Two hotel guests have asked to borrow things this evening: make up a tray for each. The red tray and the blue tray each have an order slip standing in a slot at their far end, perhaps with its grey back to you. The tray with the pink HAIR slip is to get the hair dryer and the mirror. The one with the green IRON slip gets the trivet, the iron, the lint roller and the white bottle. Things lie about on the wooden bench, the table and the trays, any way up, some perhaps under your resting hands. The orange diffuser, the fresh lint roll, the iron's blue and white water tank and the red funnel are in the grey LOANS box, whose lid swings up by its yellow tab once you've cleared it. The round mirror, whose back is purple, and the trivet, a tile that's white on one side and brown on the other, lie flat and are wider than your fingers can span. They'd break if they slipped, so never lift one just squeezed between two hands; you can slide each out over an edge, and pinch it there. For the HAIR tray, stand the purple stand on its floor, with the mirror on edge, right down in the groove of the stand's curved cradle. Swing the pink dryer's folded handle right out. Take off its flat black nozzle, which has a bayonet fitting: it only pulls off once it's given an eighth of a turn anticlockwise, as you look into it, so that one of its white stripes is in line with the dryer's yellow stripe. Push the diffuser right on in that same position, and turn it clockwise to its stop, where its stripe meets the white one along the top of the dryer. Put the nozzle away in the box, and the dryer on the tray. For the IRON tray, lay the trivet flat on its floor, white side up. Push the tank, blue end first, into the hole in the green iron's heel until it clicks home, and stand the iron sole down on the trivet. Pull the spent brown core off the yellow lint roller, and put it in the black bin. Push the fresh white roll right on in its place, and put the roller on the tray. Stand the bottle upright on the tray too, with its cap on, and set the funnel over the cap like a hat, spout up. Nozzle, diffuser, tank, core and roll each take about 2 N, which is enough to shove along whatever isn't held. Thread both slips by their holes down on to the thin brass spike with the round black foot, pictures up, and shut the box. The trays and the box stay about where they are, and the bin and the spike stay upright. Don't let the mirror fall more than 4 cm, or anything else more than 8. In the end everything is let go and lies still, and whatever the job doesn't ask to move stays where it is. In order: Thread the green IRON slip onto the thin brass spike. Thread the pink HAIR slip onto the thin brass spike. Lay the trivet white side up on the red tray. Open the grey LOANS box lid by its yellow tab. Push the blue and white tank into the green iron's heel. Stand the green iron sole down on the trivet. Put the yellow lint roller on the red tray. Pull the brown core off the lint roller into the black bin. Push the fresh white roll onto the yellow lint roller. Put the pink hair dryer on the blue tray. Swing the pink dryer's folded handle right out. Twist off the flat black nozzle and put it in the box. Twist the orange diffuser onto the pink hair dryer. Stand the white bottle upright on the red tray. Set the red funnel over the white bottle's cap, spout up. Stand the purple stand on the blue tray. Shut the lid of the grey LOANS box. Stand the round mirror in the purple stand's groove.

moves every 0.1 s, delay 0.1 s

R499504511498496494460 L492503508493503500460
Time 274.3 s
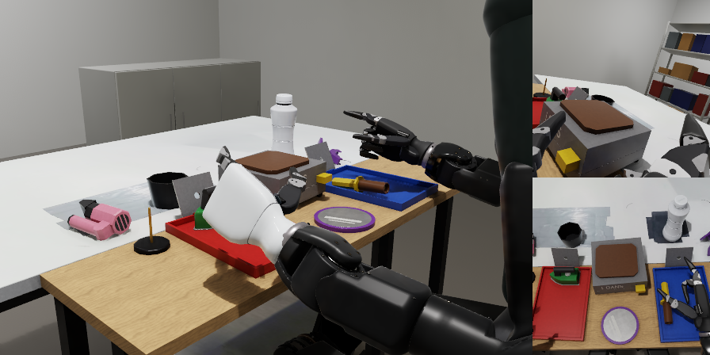C517 R543551507402484487491474596095e638579457 L498548421518473595406467508088e561574342

R499508522496492488460 L484506517485506500460
R500505530497491485462 L479504521482508501469
R500502532498491485478 L480501523482508503485
R499502531498491486493 L480502523482508503495
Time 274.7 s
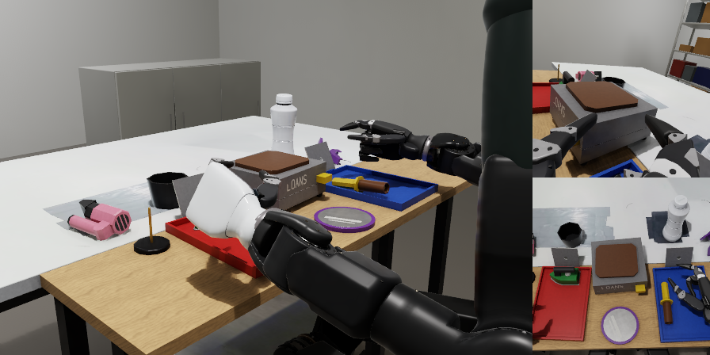C517 R542557514403500477477484596036e640578468 L491552427524491597406473521036e550572341

R498502533498491486500 L480501523482509503500
R498504533498491485500 L479501523482508503500
R498503534498491485500 L477501523482508502500
R498502534497491485500 L477501523482508502500
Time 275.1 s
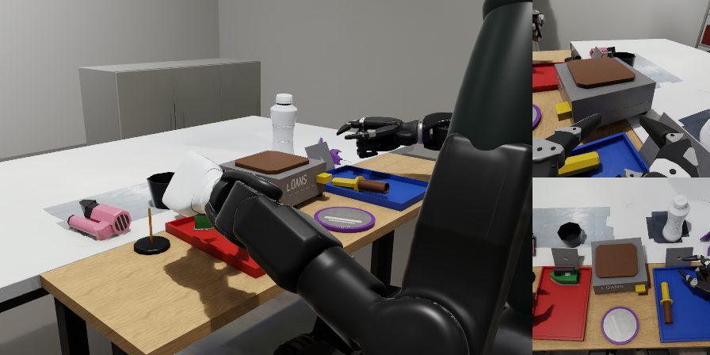C517 R542560524409518463462496592031e641571487 L484555435535516592409481538033e530566342

R498502535497491485500 L476500523482508503500
R497501535498491486500 L476500523482508503500
R497500535497492486500 L476500523483507503500
R496499535497492486500 L475500524483507503500
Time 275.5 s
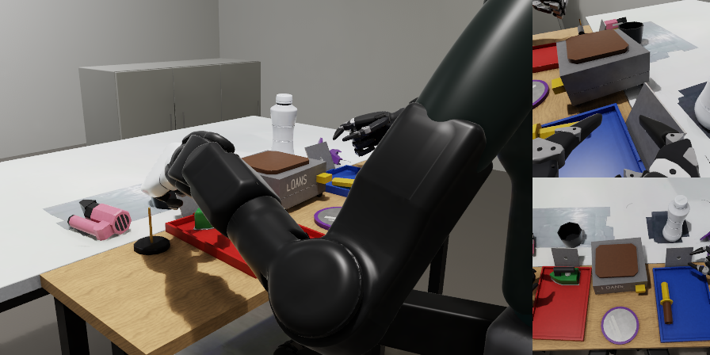C517 R542565535421534449450512586031e638559504 L476558444545539581414493551033e511556349

R495498534497492486500 L476500525482508502500
R494496532498492488500 L475499525483507502500
R493495529498492489500 L474498525483507502500
R489496516500496494500 L475498525483507502500
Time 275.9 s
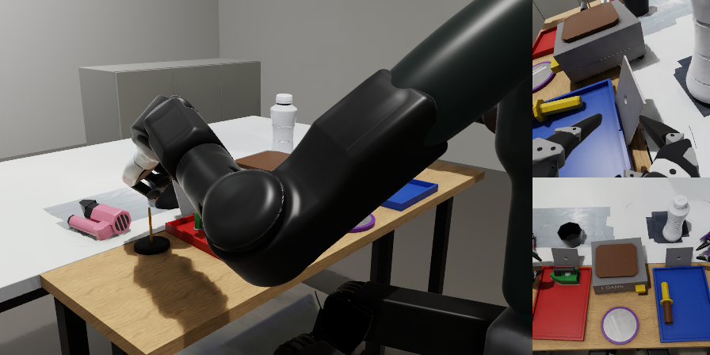C517 R542569545436545437444529578031e629546517 L468562452553557563420509560033e497545362

R484495504 L476497525484507503500
R489498497 L484494519491505503500
R495502496e499497502 L489495518492505502500
R498502498e501496503 L490500516490505501500
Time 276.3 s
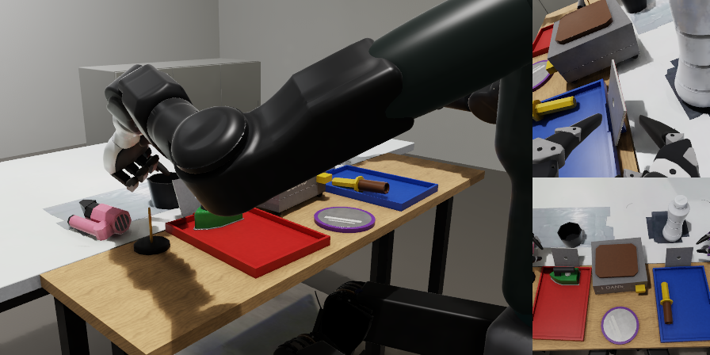C517 R538568548439547436443530576031e623539520 L460562458556569546424520562033e488533376

L489501516490504500500
R500499502 L492497515494504501500
R499499501 L496500512496503501500
L499503509496502501500
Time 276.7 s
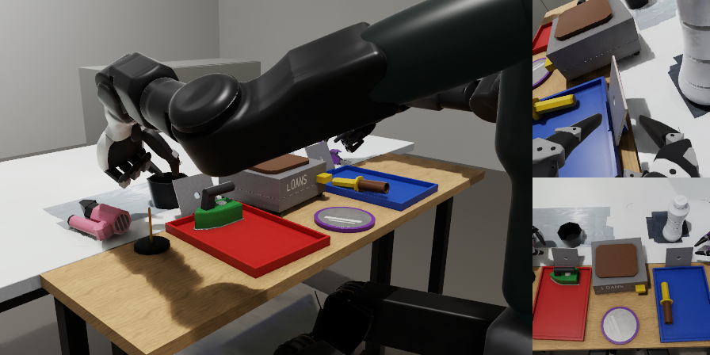C517 R538569547440548436443531576031e624539520 L456563463558573536427527563033e487527387

L501506508496502501500
L501506508497503501500
L501506507497503501500
L500506507496502500500
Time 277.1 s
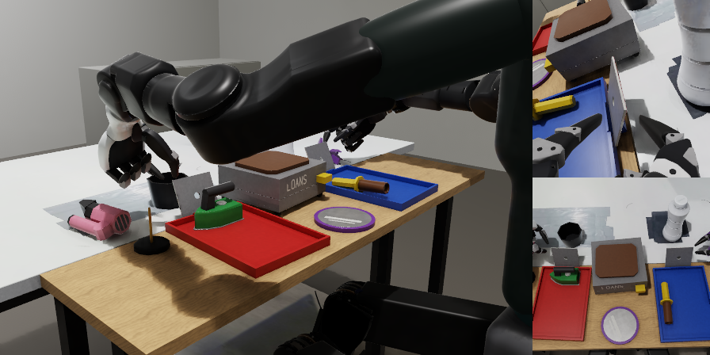C517 R538569547439547436443531576031e624539520 L455565465559575531429530563033e487525392

L501504506497502500500
Re502496503 L501501504
Re502496503
R502501502
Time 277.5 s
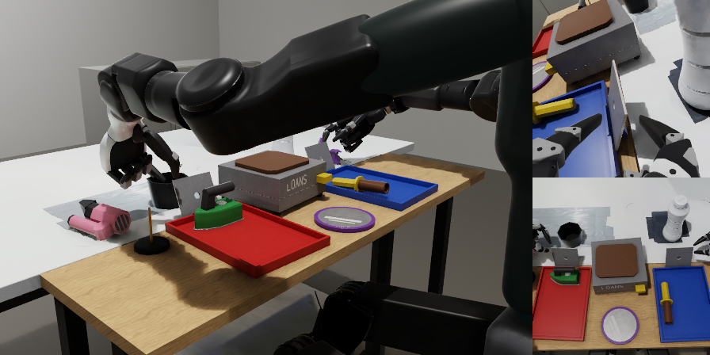C517 R537569547439546435443531576031e624539521 L455566467560575529430532563033e487524396

R501499502
hold
hold
hold
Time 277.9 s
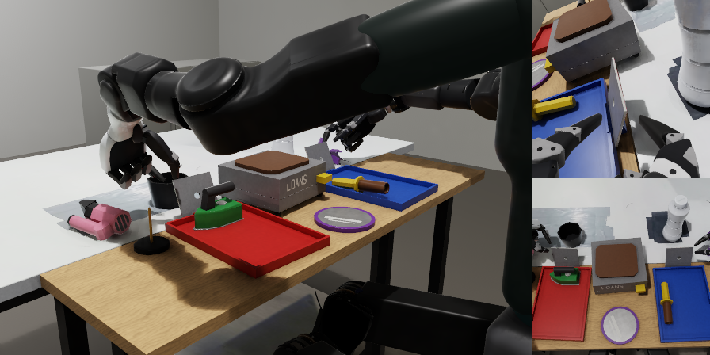C517 R538569547439547436443531576031e624538521 L455567467560575528430532564033e487524396

hold
hold
hold
L503503502
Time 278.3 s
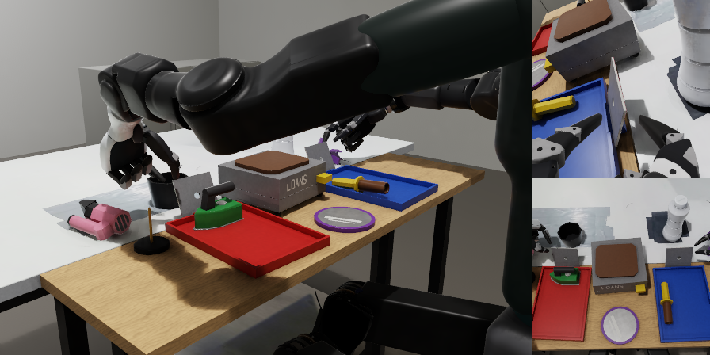C517 R538569547439547436443531576031e624538521 L456567467559575528430532564033e487524396

L505506504499500500500
L506507504
L505506503499499499500
L504507502
L504508502
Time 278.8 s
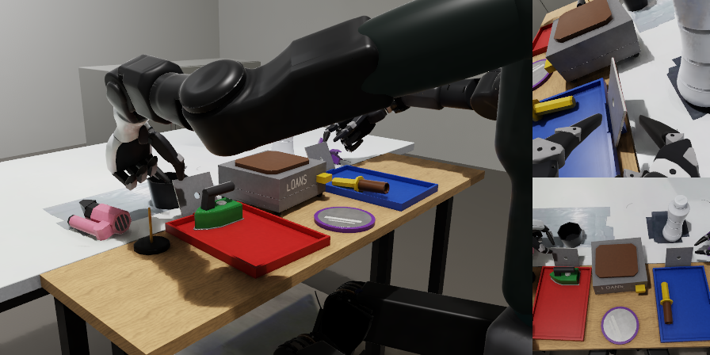C517 R538569547439547436443531576031e624538521 L458568468560576526430533564033e488525397

L504509502
L503507501
L501505500
L499503499
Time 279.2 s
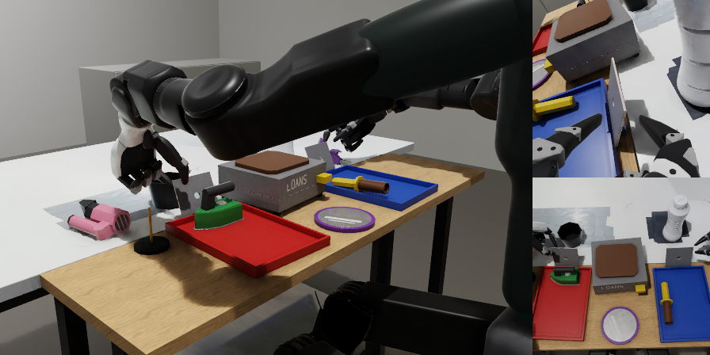C517 R538569547439547436443531576031e624538521 L459570469560575526431533564033e489526398

L499502500
hold
L499502500
hold
hold
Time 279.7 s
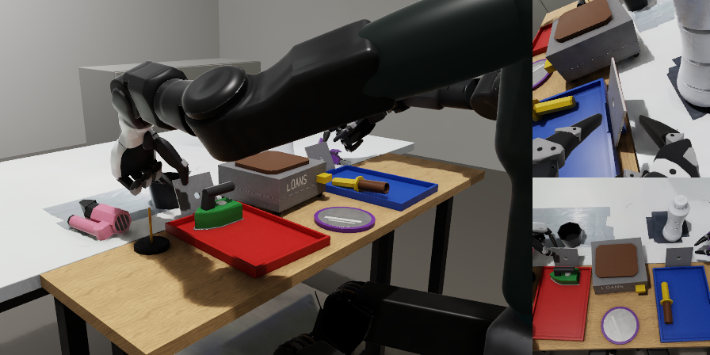C517 R538569547439547436443531576031e624538521 L459570469560575526430533563033e489526397

hold
hold
L504498495500500500482
L508496491500500500482
L509497488500500500495
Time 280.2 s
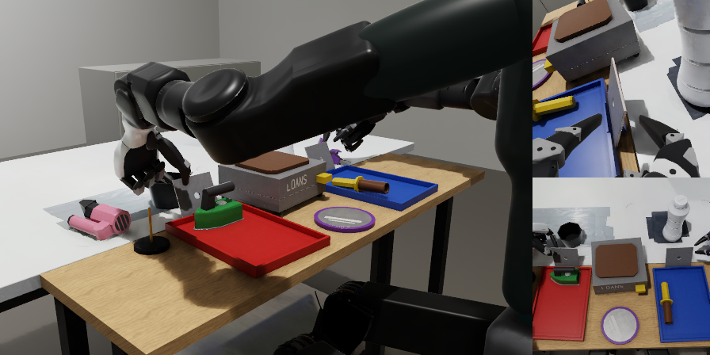C517 R538569547439547436443531576031e624538521 L461570469560576527430533564018e489527396

L506499486
L506500488
L503500492
L503500493
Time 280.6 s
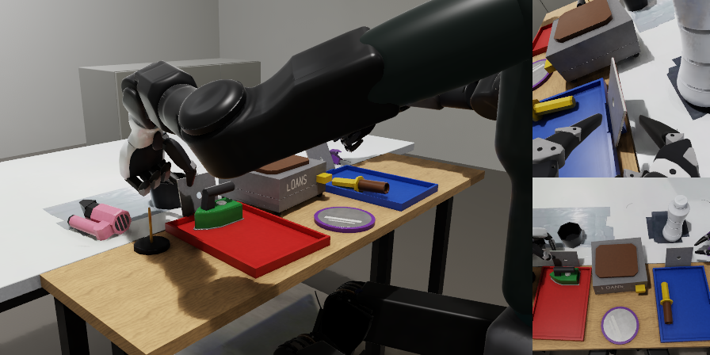C517 R538569547439547436443531576031e624538521 L463570466559576527430532563014e488530391

L504499493
L505499491
L505500491
L503500493
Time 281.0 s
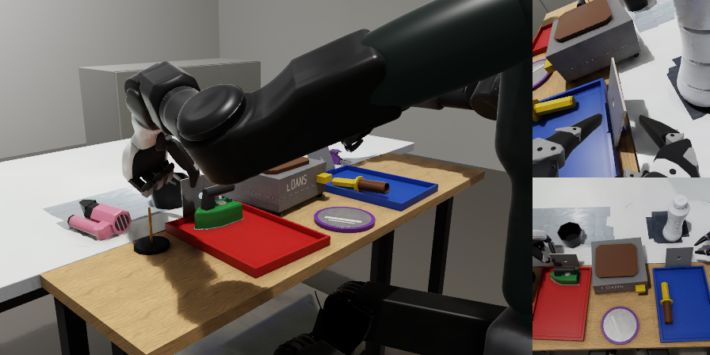C517 R538569547439547436443531576031e624538521 L465570464559576527430532563014e488531388

L501500495e497495494
L500499497e497495496
L497499497
L498497499
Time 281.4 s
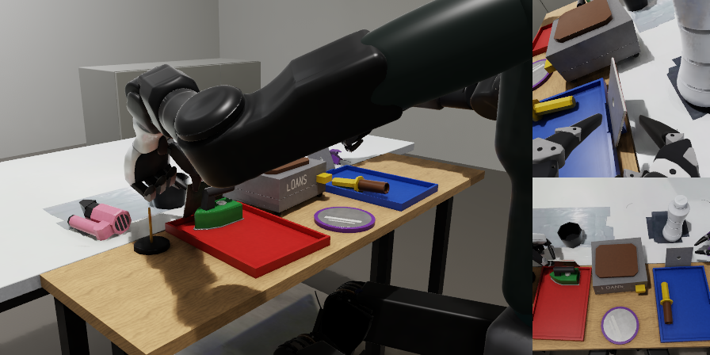C517 R538569547439547436443531576031e624538521 L466571463560575526430534563014e488531386

L498497500
L498498499
L499498500
hold
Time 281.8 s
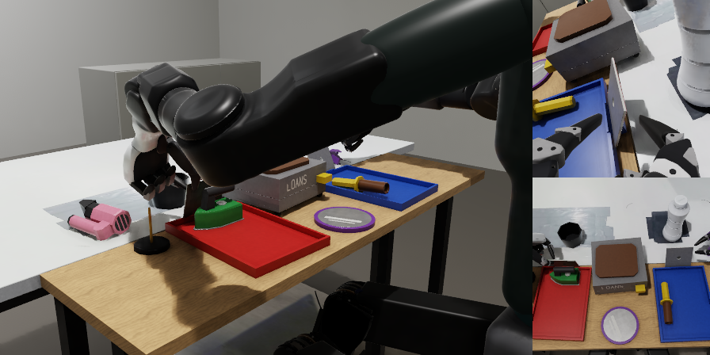C517 R538569547439547436443531576031e624538521 L466570462560575526430533563014e488530386

hold
hold
hold
L500500500500500500489
L500500500500500500489
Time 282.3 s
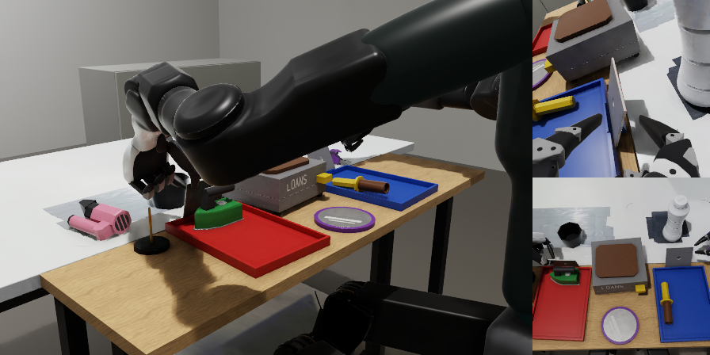C517 R538569547439547436443531576031e624538521 L466570463560576526430533563008e488530386

hold
hold
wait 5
L501489499
L502478498
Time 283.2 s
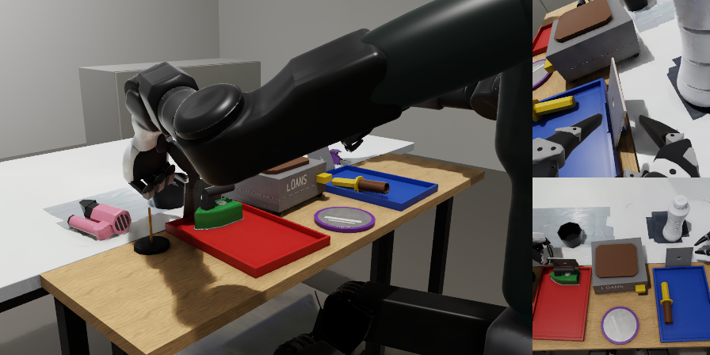C517 R538569547439547436443531576031e624538521 L466570462560576526430533563002e487529386

L502464498
L501457499
L499470501
L499487502e496489499
